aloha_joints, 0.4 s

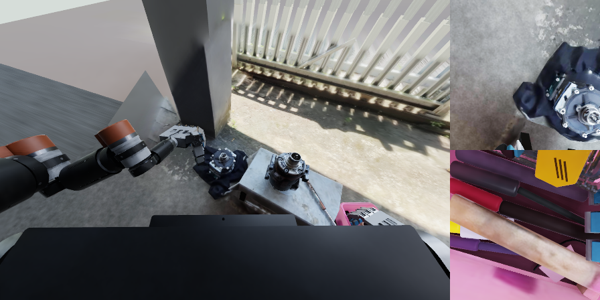R joints 95 -34 17 32 -140 -60 29, 243 -687 89, -37 -14 -92, -91 26 33, 77, tips -100 -53 143, -125 -149 145, -95 -161 142, -68 -179 139. L joints -143 -84 -25 99 3 -78 117, 520 116 400, -32 -3 -95, 90 31 -31, 110, tips -103 46 145, -138 176 141, -109 192 140, -76 202 139. Torso joints 15. Base. Camera 129 -2 952, 61 -1 -79, -1 -100 0
[-2.503, -1.472, -0.445, 1.736, 0.055, -1.357, 2.051, 0.76, -0.103, 0.046, 0.145, -0.138, 0.176, 0.141, -0.109, 0.192, 0.140, -0.076, 0.202, 0.139, 1.659, -0.589, 0.303, 0.564, -2.443, -1.044, 0.500, 0.54, -0.100, -0.053, 0.143, -0.125, -0.149, 0.145, -0.095, -0.161, 0.142, -0.068, -0.179, 0.139, 0.015, 0.000, 0.000, 0.000]

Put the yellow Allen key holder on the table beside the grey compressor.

[-2.503, -1.472, -0.445, 1.736, 0.055, -1.357, 2.051, 0.78, -0.102, 0.046, 0.144, -0.138, 0.176, 0.141, -0.109, 0.192, 0.140, -0.076, 0.202, 0.139, 1.631, -0.573, 0.325, 0.601, -2.421, -1.039, 0.473, 0.51, -0.100, -0.054, 0.142, -0.123, -0.145, 0.145, -0.091, -0.156, 0.141, -0.064, -0.173, 0.138, 0.015, 0.000, 0.000, 0.000]
